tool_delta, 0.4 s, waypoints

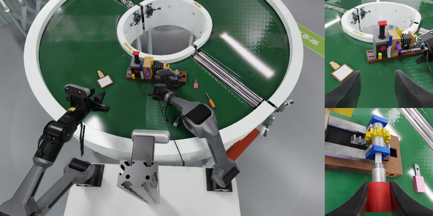R 76 868 616, 40 63 67, 88 -47 -8, 24. L -247 639 408, 29 38 88, 95 -1 -31, 40. Camera 921, 1 88 47, 100 -1 0

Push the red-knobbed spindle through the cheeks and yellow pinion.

R510500509500500501498 L499500500500499500501
